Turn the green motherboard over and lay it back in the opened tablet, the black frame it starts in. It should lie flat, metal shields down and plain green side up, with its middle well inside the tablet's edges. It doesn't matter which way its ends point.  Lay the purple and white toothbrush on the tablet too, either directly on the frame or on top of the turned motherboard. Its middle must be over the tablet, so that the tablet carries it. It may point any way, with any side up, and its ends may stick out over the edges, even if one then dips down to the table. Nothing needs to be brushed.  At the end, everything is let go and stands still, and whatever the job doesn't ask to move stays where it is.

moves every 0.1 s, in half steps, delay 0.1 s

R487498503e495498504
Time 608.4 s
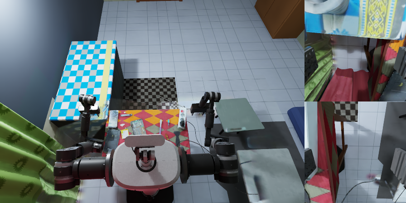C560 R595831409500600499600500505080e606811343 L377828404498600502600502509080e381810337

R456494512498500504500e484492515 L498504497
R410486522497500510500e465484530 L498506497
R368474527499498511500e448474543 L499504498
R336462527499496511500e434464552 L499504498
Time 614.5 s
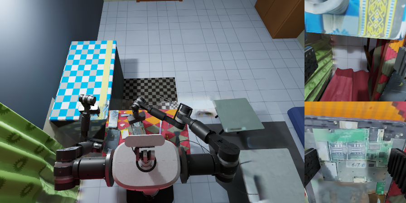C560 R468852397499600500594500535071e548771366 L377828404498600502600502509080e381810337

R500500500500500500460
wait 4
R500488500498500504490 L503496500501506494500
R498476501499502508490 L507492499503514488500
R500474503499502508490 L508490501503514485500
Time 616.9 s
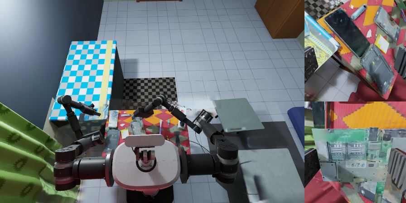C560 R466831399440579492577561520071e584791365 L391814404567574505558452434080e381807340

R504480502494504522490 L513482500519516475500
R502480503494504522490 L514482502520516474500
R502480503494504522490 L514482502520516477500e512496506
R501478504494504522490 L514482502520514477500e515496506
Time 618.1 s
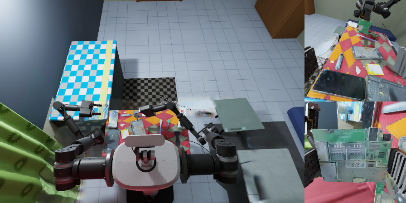C560 R466815401408539493539592507071e593807349 L400802405596527506512477403080e385807340

R501480502494506522490 L516482500524506476500
R500478503494506522490 L514482499526506475500
R500478500494504522490 L513484500524504476500
R499488498497502512490 L508492501512502486500
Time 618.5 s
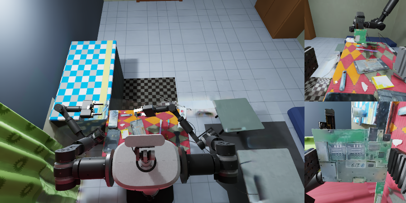C560 R466810402403523495523597502071e593811342 L403798404600507504505496400080e387807339

hold
hold
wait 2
L535512503500500497500e521508491
L622540504500502490500e574524465
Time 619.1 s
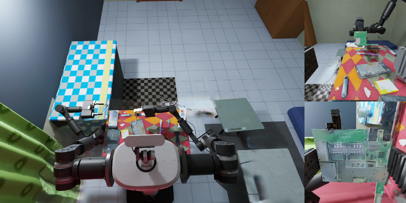C560 R466808401402517496517598501071e591813339 L405797405600500504504501400080e391808338

L716562497498504481500e629534435
L764558481497504477500e657528415
L747532469500502477500e647514415
L666508472500500484500e600502440
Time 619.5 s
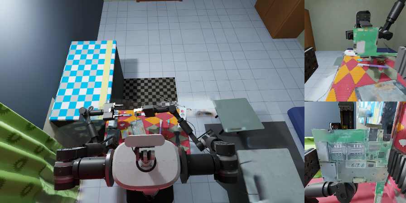C560 R466808401402517496517598501071e591813339 L448807405599487504504501400080e413813327

L569500481499500493500e543498474
L515500493
hold
hold
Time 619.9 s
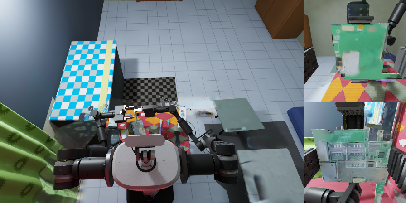C560 R466808401402517496517598501071e591813339 L464807402598482504504501400080e424813320

hold
L503500498500500500494
L506500498500500500494
L506502498e469518483
L505500496e458524479
L503508490
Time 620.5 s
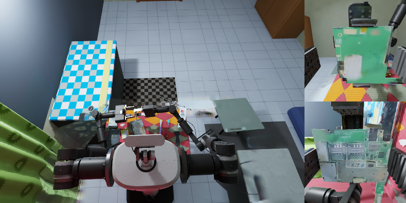C560 R466808401402517496517598501071e591813339 L465807402598481505505501400075e422815319

L503506495
L503502498e463516488
L504500499e452520487
L503508495
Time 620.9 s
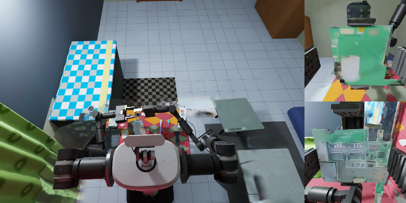C560 R466808401402517496517598501071e591813339 L466807402598481505505501400075e417817316

L503502498
L503498500e461512492
L506500501e448514492
L502510493
